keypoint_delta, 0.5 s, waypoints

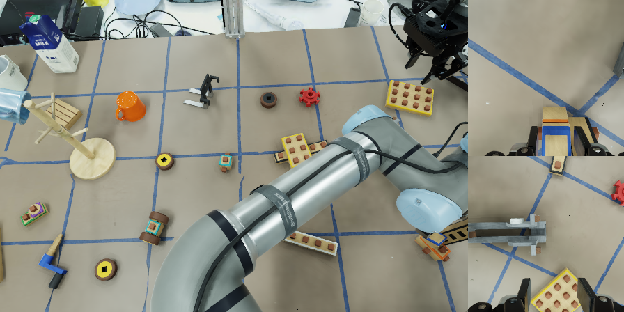R 384 555 452, 0 100 0, -46 0 89, 49. L 421 732 140, 14 97 -22, 80 2 60, 38. Camera 802, -5 91 42, 100 5 0

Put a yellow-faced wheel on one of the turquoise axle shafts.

R500500500498500504502500496 L350466625477509530514498488
